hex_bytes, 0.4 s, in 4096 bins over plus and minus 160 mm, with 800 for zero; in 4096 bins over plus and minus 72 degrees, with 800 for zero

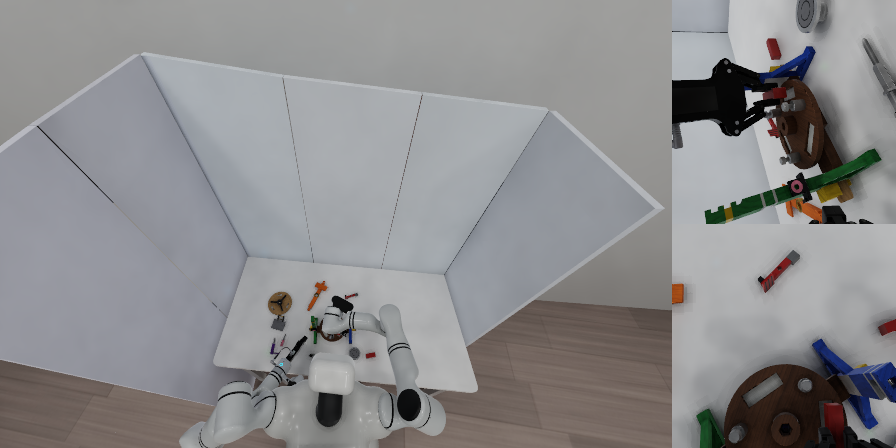R -6 1252 372, 8 99 15, 86 0 -50, 14. L -168 1251 342, 46 39 80, -33 91 -26, 0. Camera 1334, -1 77 63, 100 2 0

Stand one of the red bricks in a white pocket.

8097EE825800800800FFF800800800800800800FFF
